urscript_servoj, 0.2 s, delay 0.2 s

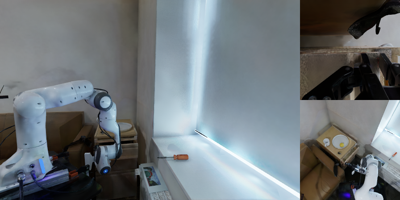R joints -11 76 6 -108 104 95 -97, 474 235 -32, 37 93 1, 1 -2 100, 23. Camera -204 -844 553, 79 59 -13, 60 -80 2
servoj([-0.1839, 1.3206, 0.1090, -1.8924, 1.8083, 1.6496, -1.6874])
rq_move(190)

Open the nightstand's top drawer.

servoj([-0.2833, 1.2891, -0.0332, -2.0464, 1.6598, 1.5278, -1.7925])
rq_move(255)
